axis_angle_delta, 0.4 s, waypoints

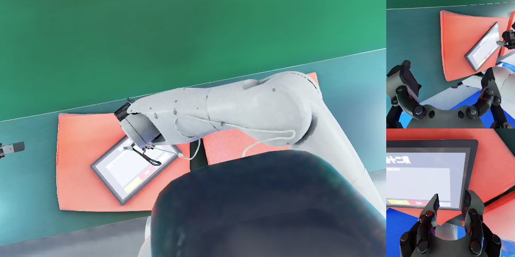R 310 116 56, -4 4 -100, 51 -86 -5, 46. L 349 489 181, 22 -49 -84, -13 -87 47, 119. Camera 188 27 958, 15 -3 -99, -19 -98 0

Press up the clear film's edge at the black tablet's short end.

right position: 0.3 -0.2 -1.1; rotation: -0.52 -0.73 0.45 1.2; gripper: 4.4
left position: 0.0 0.0 0.0; rotation: -0.04 0.84 -0.55 0.1; gripper: 12.1
